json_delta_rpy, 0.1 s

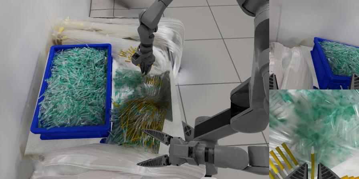R 471 -171 39, 0 0 -100, 85 -53 0, 17. L 369 368 253, 94 0 -35, 11 -94 31, 119. Camera 328 649 1068, 14 -55 -83, -97 -25 0

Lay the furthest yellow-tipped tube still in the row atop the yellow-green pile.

{"right": {"position": {"x": 0.6, "y": 0.1, "z": -1.8}, "grip": 0.15}}
